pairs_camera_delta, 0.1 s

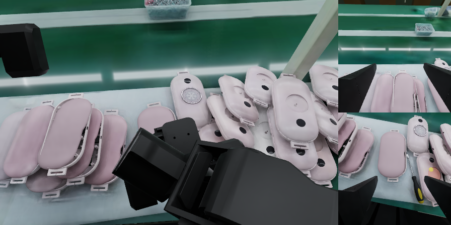R 20 92 438, -11 -2 99, 96 -24 11, 86. L -253 -93 362, -3 -33 94, 100 -7 1, 86. Camera 536, -1 -52 -85

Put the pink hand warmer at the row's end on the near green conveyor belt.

R: position x=-8 y=+15 z=+14 rotation rx=-0.1 ry=-0.1 rz=+0.1 grip=+1 | L: position x=+0 y=+0 z=+0
